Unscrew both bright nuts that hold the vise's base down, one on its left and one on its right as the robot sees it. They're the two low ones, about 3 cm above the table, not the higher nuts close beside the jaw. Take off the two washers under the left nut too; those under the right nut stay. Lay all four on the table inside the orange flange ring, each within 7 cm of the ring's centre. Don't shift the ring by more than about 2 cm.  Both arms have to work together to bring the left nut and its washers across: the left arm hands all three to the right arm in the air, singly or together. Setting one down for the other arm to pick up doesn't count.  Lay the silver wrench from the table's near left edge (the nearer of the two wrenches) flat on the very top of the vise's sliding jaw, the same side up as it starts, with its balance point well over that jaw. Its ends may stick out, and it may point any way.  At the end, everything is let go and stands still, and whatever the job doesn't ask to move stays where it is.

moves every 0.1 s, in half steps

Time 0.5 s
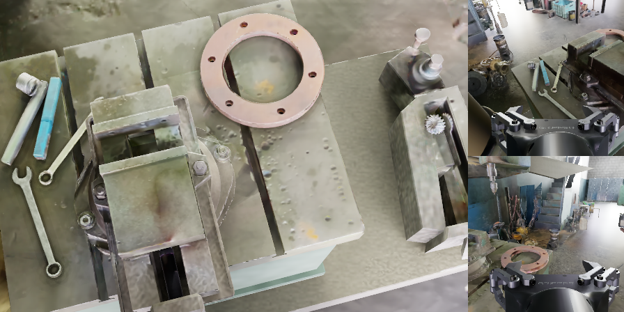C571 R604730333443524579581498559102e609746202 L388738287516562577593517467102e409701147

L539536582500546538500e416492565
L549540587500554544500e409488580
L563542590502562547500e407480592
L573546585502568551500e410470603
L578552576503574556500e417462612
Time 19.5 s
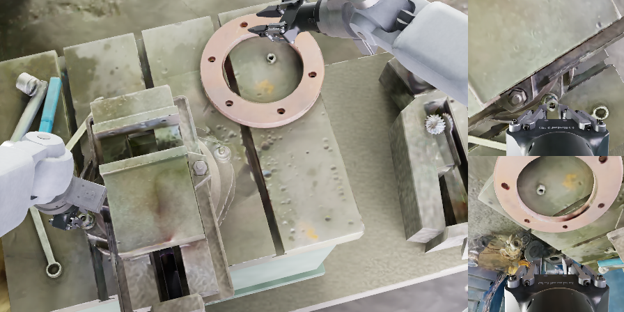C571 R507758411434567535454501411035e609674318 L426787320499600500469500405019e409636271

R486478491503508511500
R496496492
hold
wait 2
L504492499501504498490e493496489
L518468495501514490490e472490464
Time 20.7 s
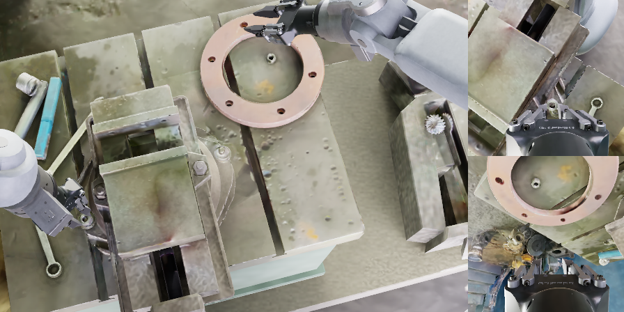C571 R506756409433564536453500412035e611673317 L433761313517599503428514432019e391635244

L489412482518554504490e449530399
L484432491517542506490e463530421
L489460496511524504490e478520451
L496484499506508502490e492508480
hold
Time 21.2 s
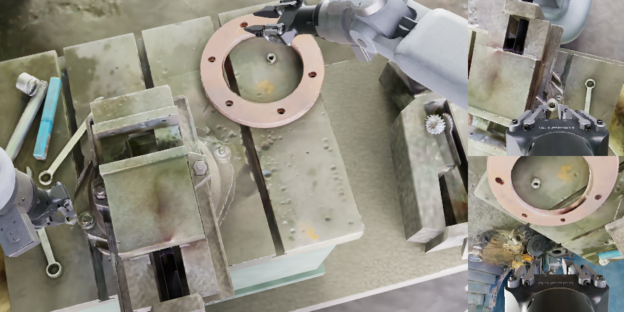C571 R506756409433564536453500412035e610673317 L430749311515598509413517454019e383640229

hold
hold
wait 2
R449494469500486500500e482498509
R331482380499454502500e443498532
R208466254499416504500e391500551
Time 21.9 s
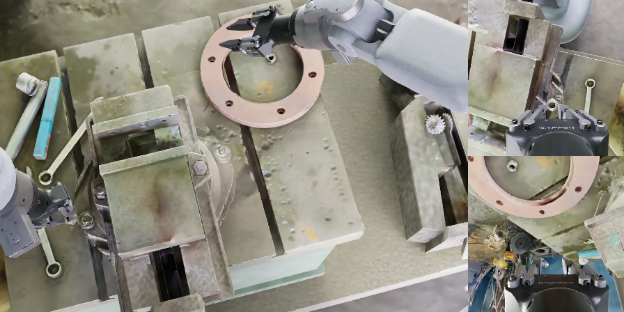C571 R484754393426564521473500404035e604673320 L430749311515598509413517454019e383640228

R292474313499440504500e419500537
R306470263499432504500e405502532
R300466175501410503500e378506534
R347466240499432504500e403504526
R415476294499448502500e426504514
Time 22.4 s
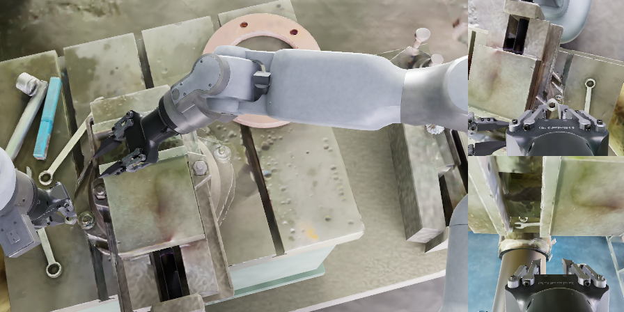C571 R439747331427562473534499406035e579674329 L430749311515598509413517454019e383640228

R450484343502458501500e441504508
R460484384499472502500e458502505
R494496479
R501500504
hold
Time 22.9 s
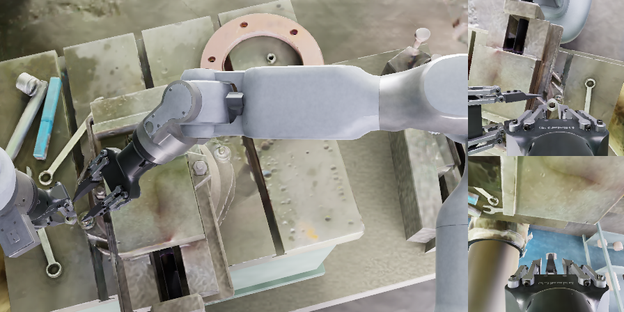C571 R433745313431562462548499412035e573675330 L430749311515598509413517454019e383640228

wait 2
R490506497
R485512493
R485516489
R490510492
R492508493
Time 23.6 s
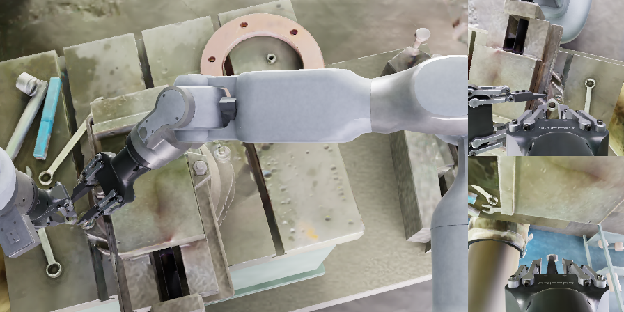C571 R431747312431562463547500412035e570676330 L430749311515598509413517454019e383640228

R491510495
R492510493
R491510495
R491508495
R494508494
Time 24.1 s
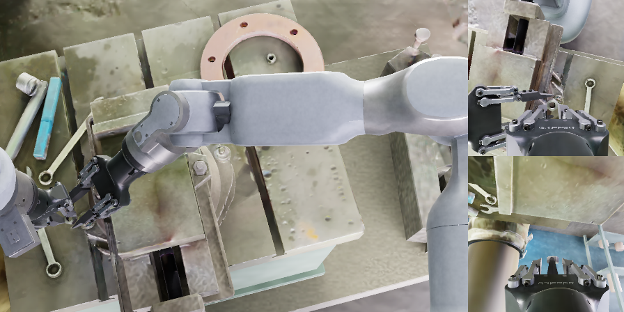C571 R429749311431562463547500412035e568677330 L430749311515598509413517454019e383640228

R497506497500500500464e492490499
R499504497500500500464e494488500
R499502497502500501477
R498502499502500501480
R500502500500500500480
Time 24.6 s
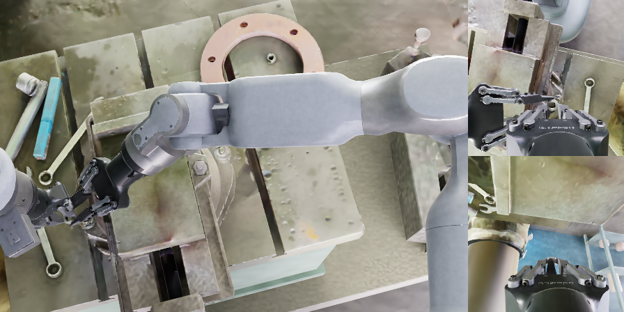C571 R429750310431562463547500412021e568676330 L430749311515599509413517454019e383640228

R500502500500500500479
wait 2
L500500500500500500514
L500500500500500500512
L500500500500500500510
hold
L496488499
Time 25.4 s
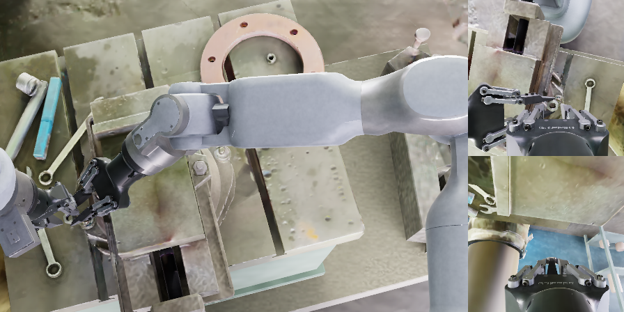C571 R429750311431562463547500412021e568676330 L430748311515598509413517454030e383640228

L494476498
L494470500
L492472499
L493480502e495508490
L495492503e493510496
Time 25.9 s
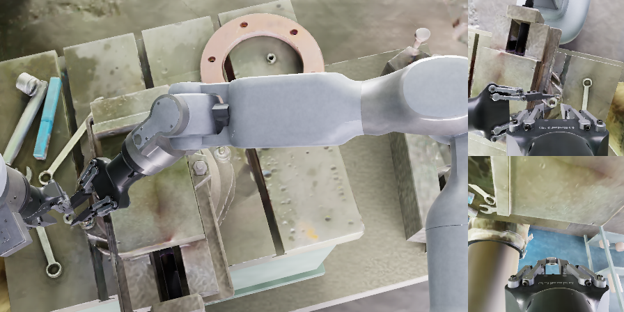C571 R429750311431562463547500412021e568676330 L429743310515599509413517454030e383639225

L497498503
L497500503
L497500501
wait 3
R518506550501510498490e515490499
R573520677501542492490e561466493
R662524830502582488490e616440479
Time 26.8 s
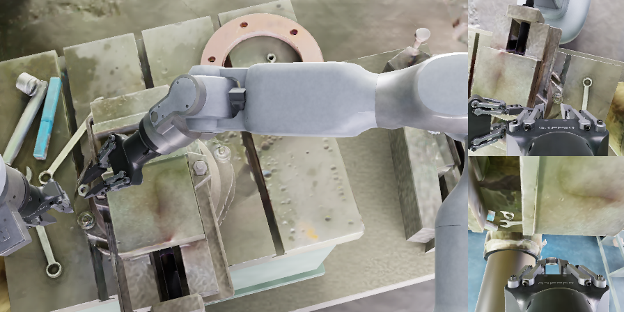C571 R438752333427564476529497404021e574672329 L429742311515599509413517454030e383640225

R629514744502560492490e586458482
R685500760504568495490e596456470
R626494663501546498490e562470478
R727486742507568498490e597466460
R762472730503576503490e598464450
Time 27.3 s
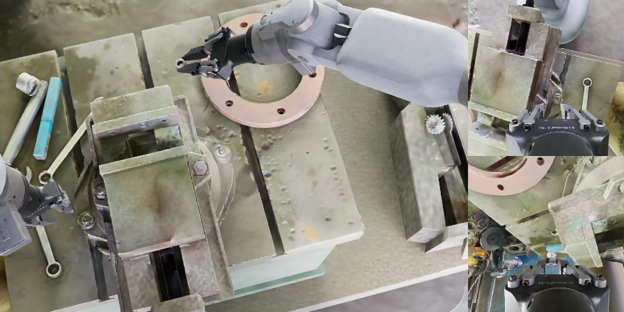C571 R483751392427565520472498404021e595662323 L429742311515599509413517454030e383640225

R706484670504554499490e575478463
R610488576504526501490e536490480
R538492525501510503490e513494492
R528498517501508498490
R503498503
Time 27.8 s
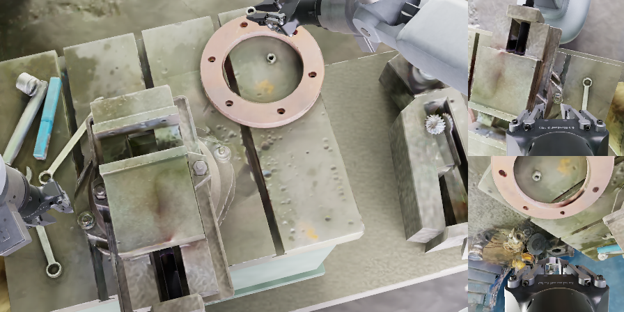C571 R506749410433565536453500412021e605660317 L429742311515599509413517454030e383640225

hold
hold
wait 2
R501522498
R502546501500504500490
R503564499500506500490
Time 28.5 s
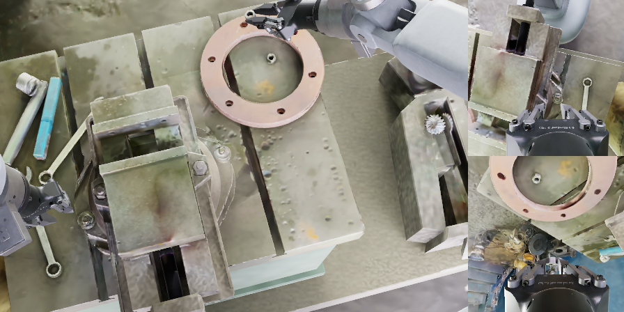C571 R506754410433564538451501413021e605662318 L429742311515599509413517454030e383640225

R501562498499506502490
R499562496499506502490
R501562498500506500490
R501560498498506499490
R501560498
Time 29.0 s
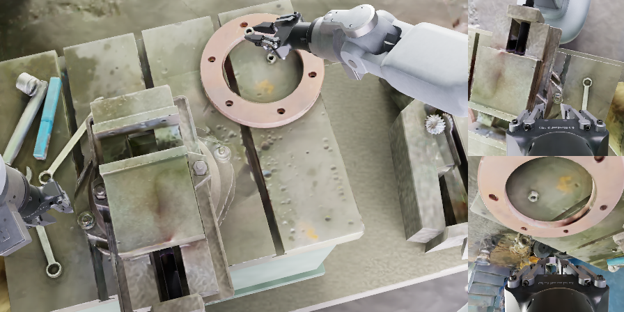C571 R505769410435564541447500415021e603669321 L429742311515599509413517454030e383640225

R502560501500506500490
R504560501500506500490
R501560498500506500490
R502560501500506500490
R501560498500504500490
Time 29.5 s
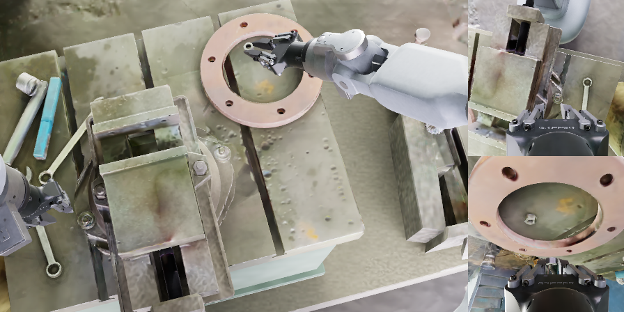C571 R506783409437563544442500418021e599677323 L429742311515599509413517454030e383640225

R503558503
R501556503
R501556503500502500490
R502544501e472514510
R502532501e472504510
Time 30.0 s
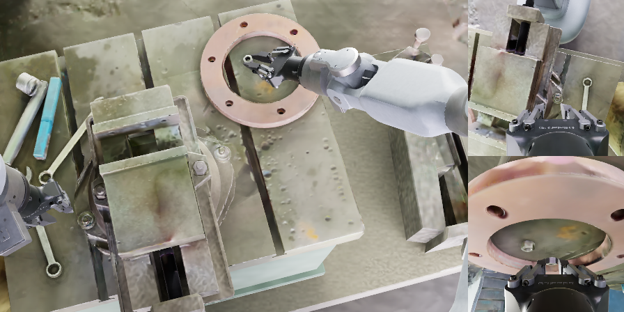C571 R506796409437563545441499419021e594684325 L429742311515599509413517454030e383640225

R503516503501500498516
R503506503501500498516
R502504501500500500513
hold
R502478501e493472502
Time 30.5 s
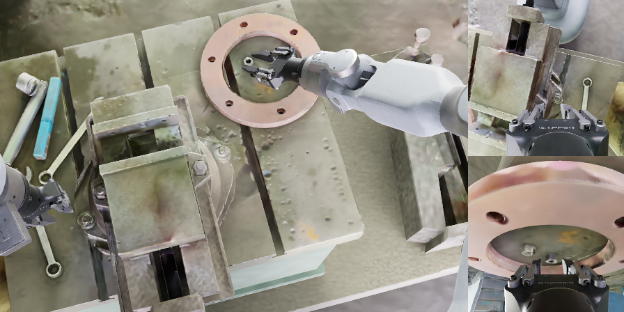C571 R506797410437563546441500419035e593683326 L429742311515599509413517454030e383640225

R502454501e498454499
R505426497503496499500
R514416490
R533408481500492500500
R540406473498488499500
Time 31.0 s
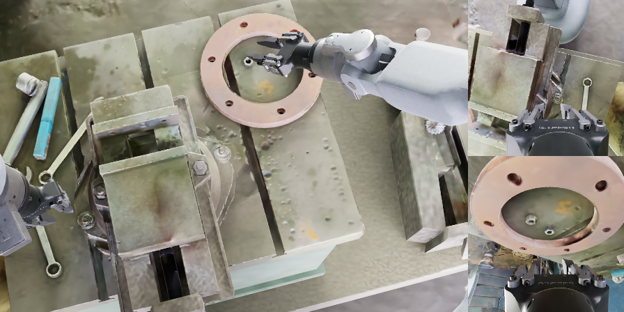C571 R510777407436564542445500416035e599669322 L429742311515599509413517454030e383640225

R550406476499490497500
R547406473501488498500
R542416476500490500500
R538426481500492500500
R521460488
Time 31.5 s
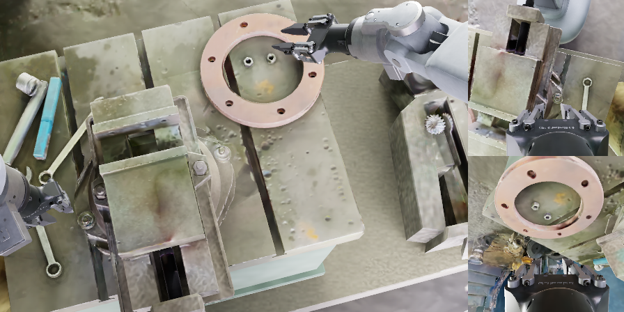C571 R519757401433564536453500412035e611656313 L429742311515599509413517454030e383640225

R509488499
R503504497
R503502499
hold
R503502499
hold
L496506505e503498505
L491518516503504505500e507492517
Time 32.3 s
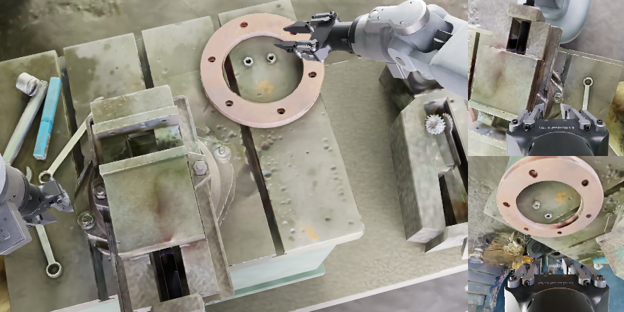C571 R520756401433564536453500412035e612655312 L429743312514599510413517455030e383639227

L480536529505508510500e516482535
L475552538505512512500e523476552
L472566541505516516500e531476567
L474576542505524516500e538478577
L480584536503532516500e544482586
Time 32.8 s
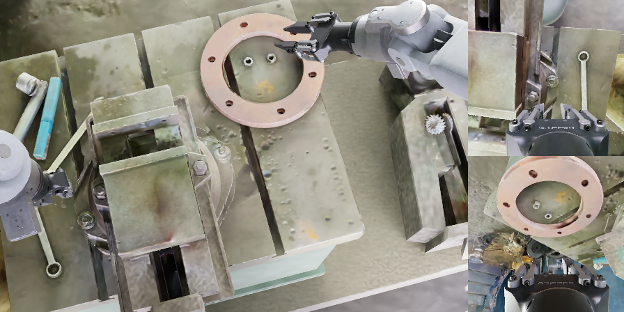C571 R520756401433565536453500412035e612655312 L423759323504599514404508472030e391634242

L485590527499538515500e550488592
L498590514496544511500e554496593
L504588499491546510500e555504589
L509584484487544506500e553512584
L512576476486540504500e550514573
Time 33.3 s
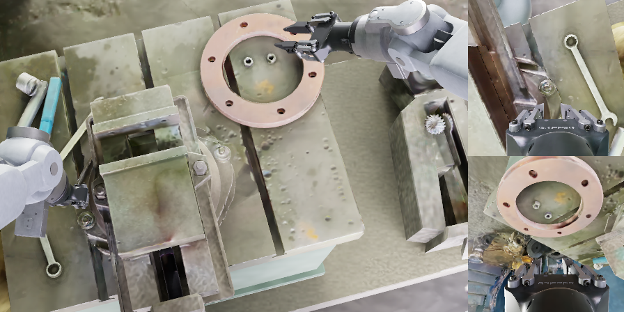C571 R520756401433565536453500412035e612655312 L425781324501600508401500512030e404634264

L510564470486536504500e544516560
L507546473489528503500e532514544
L504526482491516501500e519510525
L500510494496506501500e507504511
hold
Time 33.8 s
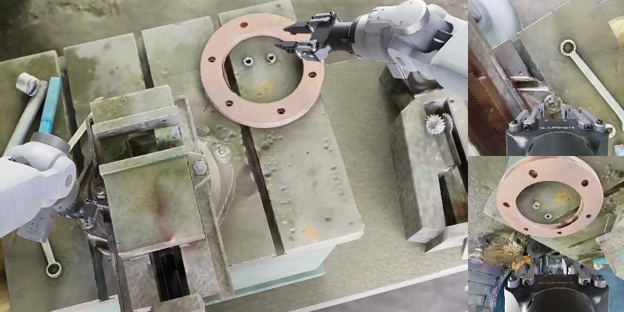C571 R520756401433565536453500412035e612655312 L426789320500600501404500529030e410636273

hold
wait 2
L498504499
L500508500
L500510500
L501510503e524494516
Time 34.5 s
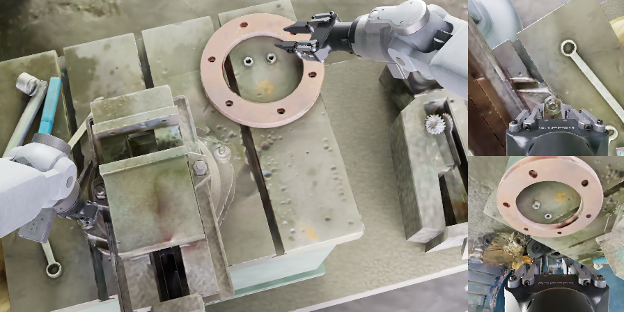C571 R520756401433565536453500412035e612655312 L426791320500600500404500529030e411637274

L499508502e530492518
L497506501
L498508499
L502506501
L500506500
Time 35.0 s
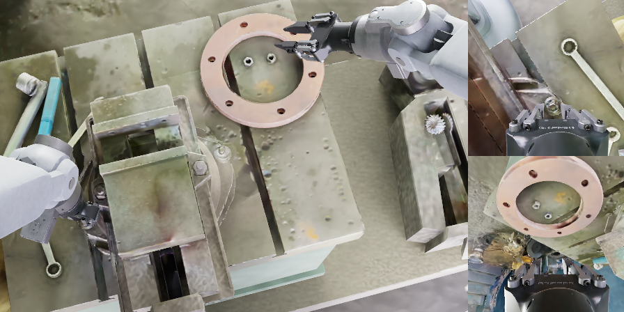C571 R520756401433565536453500412035e612655312 L426793320500600500404500529030e414637276

L499508502e516498509
L499506502e516498509
L500506500
L501506498
L501504498
L501504496
L501506496
L501504498
L501504498
L501506496
L501506496
L501504496
L501504496
L501504496
L501504496
L501502496
L501498498
L501498498500498500494
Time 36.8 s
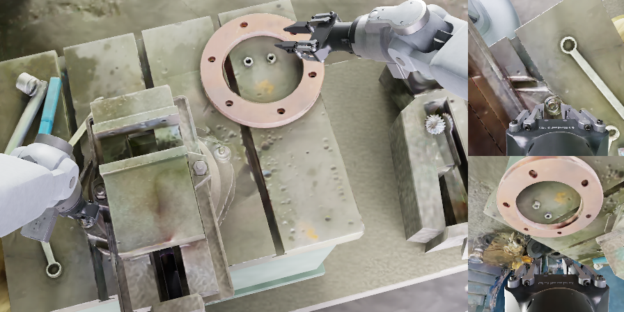C571 R520756401433565536453500412035e612655312 L426793320500600501404500529029e416636277

L499500496500498500494
L501500496500500500488
L501500496500500500488
L499500497500500500488
L499500497500500500488
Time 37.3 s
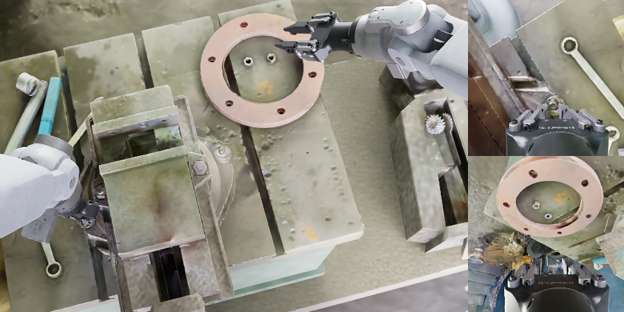C571 R520756401433565536453500412035e612655312 L426793320500600501404500529021e416636277

L499500497500500500494
L501500498500500500494
L500494500500500500494
L500488500500500500504
L499478502
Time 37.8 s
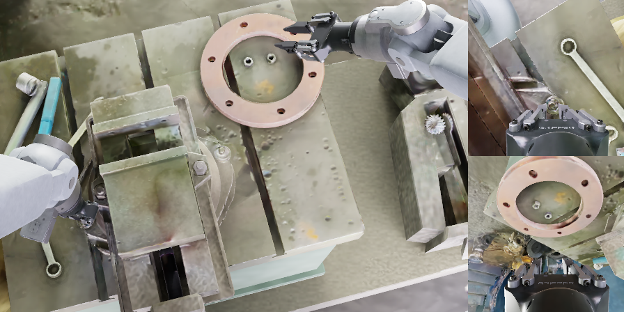C571 R520756401433565536453500412035e612655312 L426791320499600501404499529021e416635277

L502472501
L502482501
L502484501
L503482499e514482494
L501486503e515486499
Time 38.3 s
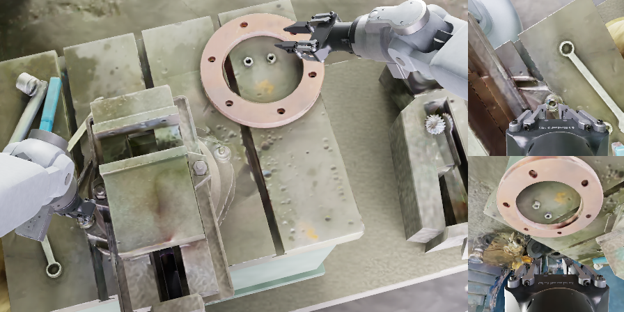C571 R520756401433565536453500412035e612655312 L426786320500600501404499529021e417631274

L501494503
hold
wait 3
L502494501501496498500e499496496
L498480499501488498500e502484488
L491460495501478498500e506468475
